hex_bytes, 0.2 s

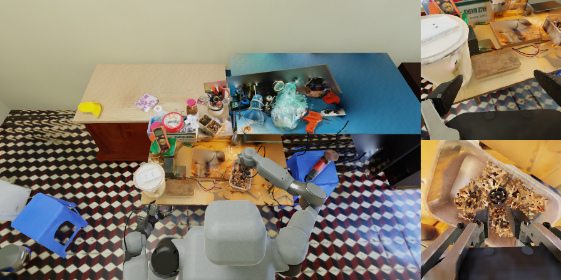R 192 1348 606, -3 100 7, 29 7 -95, 29. L -272 1242 392, 25 58 77, 96 -4 -28, 100. Camera 1421, -1 84 54, 100 1 0

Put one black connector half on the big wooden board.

8347FA81A80080080BB8E800800800800800800000
